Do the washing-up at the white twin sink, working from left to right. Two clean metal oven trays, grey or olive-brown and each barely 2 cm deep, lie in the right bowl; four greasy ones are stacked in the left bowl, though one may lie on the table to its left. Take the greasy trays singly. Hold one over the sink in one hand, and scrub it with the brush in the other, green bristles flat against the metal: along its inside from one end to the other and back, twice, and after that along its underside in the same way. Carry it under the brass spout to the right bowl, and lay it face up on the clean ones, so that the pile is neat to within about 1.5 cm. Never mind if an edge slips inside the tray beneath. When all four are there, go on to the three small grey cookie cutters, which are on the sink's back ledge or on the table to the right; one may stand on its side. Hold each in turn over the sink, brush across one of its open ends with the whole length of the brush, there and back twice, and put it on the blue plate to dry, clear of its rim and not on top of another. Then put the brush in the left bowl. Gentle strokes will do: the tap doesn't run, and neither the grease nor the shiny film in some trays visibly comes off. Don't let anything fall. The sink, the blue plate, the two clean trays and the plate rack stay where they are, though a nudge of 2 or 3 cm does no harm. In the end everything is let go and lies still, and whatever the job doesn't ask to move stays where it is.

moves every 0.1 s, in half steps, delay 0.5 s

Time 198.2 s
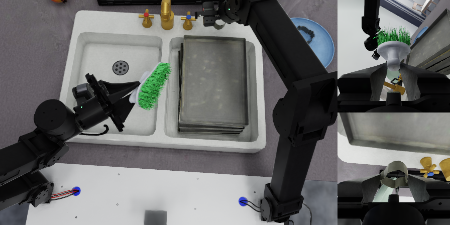C571 R533671381488587548401494486052 L488651322586494551526591467023

R441436401558450554490 L508494495
R443434397558450554490 L516488489498492503490
R444434393558450554490 L523484486500490504490
R449436400551456550490 L524486487499486506490
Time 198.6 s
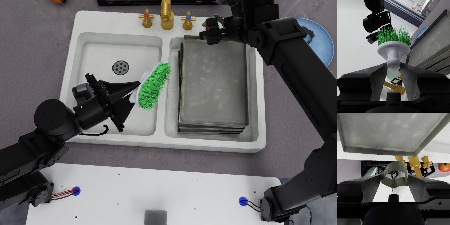C571 R526660360455567559411476460052 L488651322586494551526591467023

R456440407546460544490 L525488490498484508490
R468450429533468534490 L518492494498486508490
R477462446525476525490 L510496499500488507490
R490478475513490513490 L506498499501496503490
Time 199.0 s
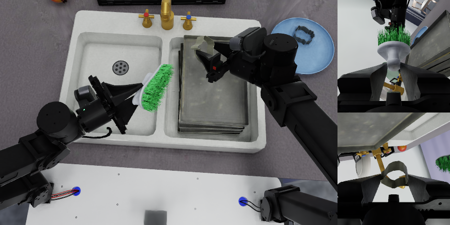C571 R517651335418521554442469425052 L492649320584497555525591467023

R499490494507500504490 L505492496499500497490
R502498504 L502490497
L501492498
L501492498
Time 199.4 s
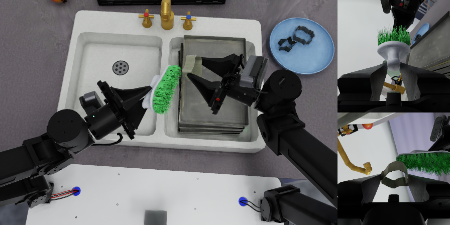C571 R513645323409496541461475411052 L495648318580500560524592468023

L501492498
L501492498
L501494498
L500494500
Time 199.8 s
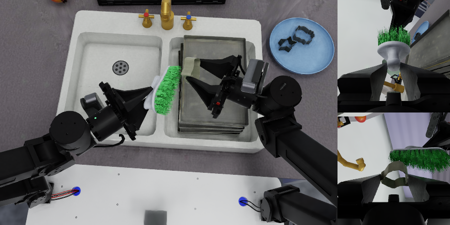C571 R513644323409494540462477410052 L495648318580500560524592468023

L500494500
L500494500
L500494500
L500494500
L500494500
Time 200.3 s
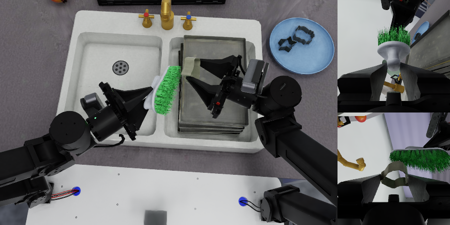C571 R513644323409494540462477410052 L495648318580500560524592468023

L500494500
L503496499
hold
hold
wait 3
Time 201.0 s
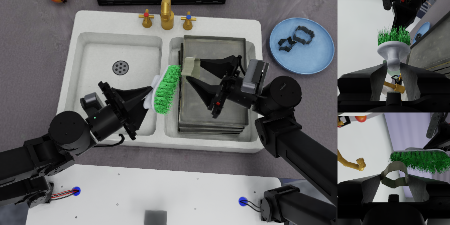C571 R513644323409494540462477410052 L495647318580499560525591468023

hold
L503498499
L508496498
L511496497
L511496497
L509496496
L509496496
L512496496
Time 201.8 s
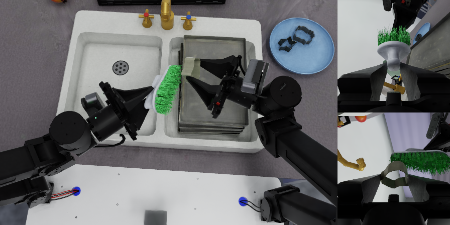C571 R513644323409494540462477410052 L496647318580499560525591468023

L513496494
R498500496 L515494491
R496500495 L500500500500500500490
R497502493 L500500500
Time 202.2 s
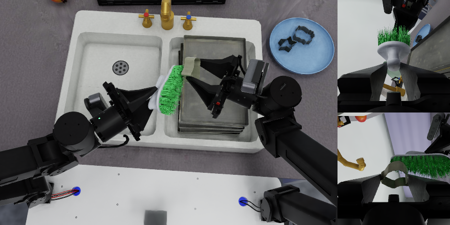C571 R513644323409493541462477411052 L498646317579499561525591468023

R495502492
R497502493
R496502495
R496502495 L506502506502510497490
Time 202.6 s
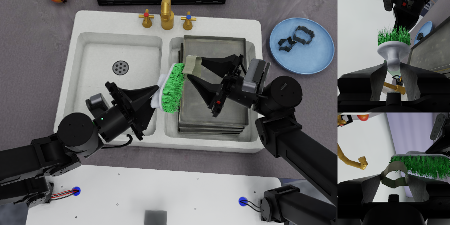C571 R513644324410493542460477411052 L499646318577500563526591469023

R496502495 L509504515506520494490
R496502495 L524510545507524493490
R496502495 L534514570506524490490
R498502496 L545514587507526488490
R499502497 L548506593509526485490
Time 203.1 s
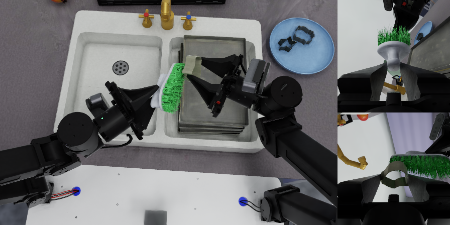C571 R513643323410493542460477411052 L499646319578500562525591469023

R499502497 L547500580511524486490
L545502560511522490490
L530506528506514499490
L513508506501506503490
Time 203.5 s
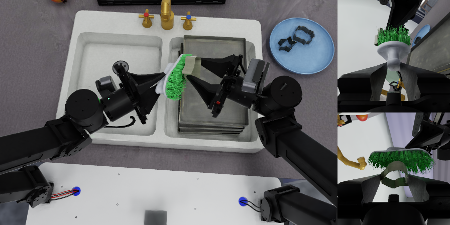C571 R513643323409493541461477411052 L504652332586497551524591466023

L491500469500498504490
L475496442500492507490
L463484411499486509490
R501500506 L459480395496484510490
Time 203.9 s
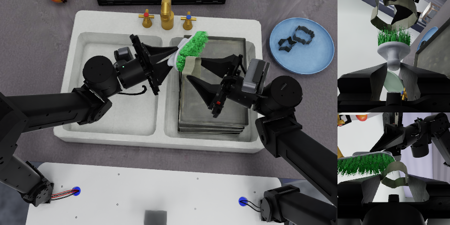C571 R513644323409493541462477410052 L511653347589489543526591467023

R501500506 L462480390495484511490
L467482393494486510490
R502502504 L481486416495492509490
R502502504 L494488438497498505490
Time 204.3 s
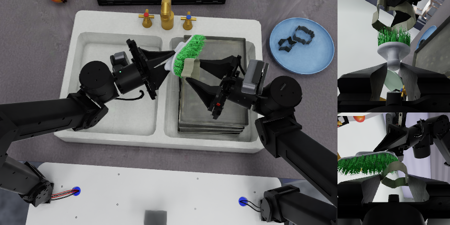C571 R513644322408493539463477410052 L506652339587493550526591468023

R502502504 L506498478501508503490
R502502504 L516502508504514498490
L529512544506522494490
L540516569505526491490
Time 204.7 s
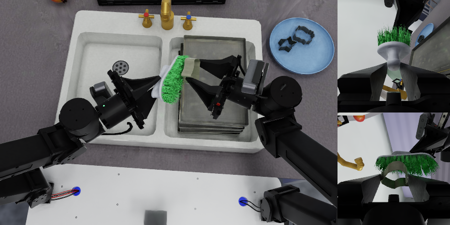C571 R512643322408493539463477410052 L499646321580498560526591469023

L548514583507528488490
L552512588510528487490
R498498496 L551510574509528489490
R498498496 L546504559510524492490
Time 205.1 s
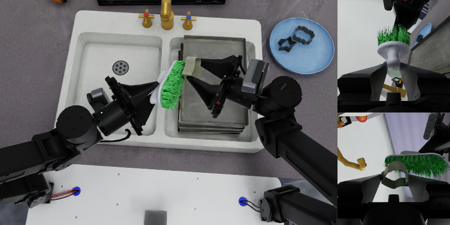C571 R513644323409494541461476411052 L500648324581498558525591468023

L528504527507514497490
L513508506502504501490
L491500469500496504490
L476496443499492506490
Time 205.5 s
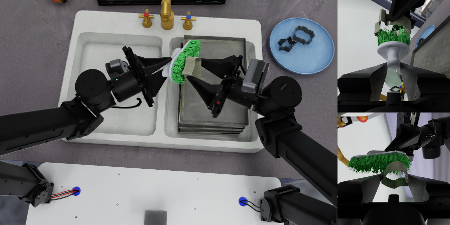C571 R513644323409494541461476411052 L509653342588492547526591467023

L463486411496488510490
R503500507 L457480394498484511490
R503500507 L462478390495484511490
R503502507 L466482395494486510490
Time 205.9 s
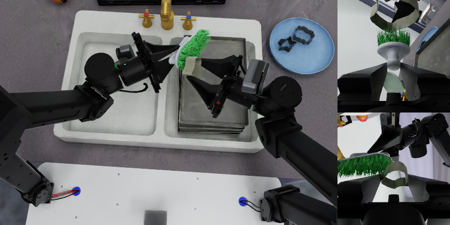C571 R513644322408494540463477410052 L510653344588491546526591467023

R503502507 L480488417495492509490
R503502507 L490494440498496508490
R503502507 L494504471
R503500507 L492510490501506503490
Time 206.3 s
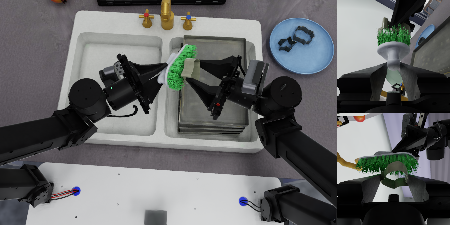C571 R512644322408493539464477410052 L502649329583496556526591469023

R503500507 L480520506503510499490
R503498507 L467524515504512498490
R502496504 L461520518503514495490
R502496504 L463516515502516492490
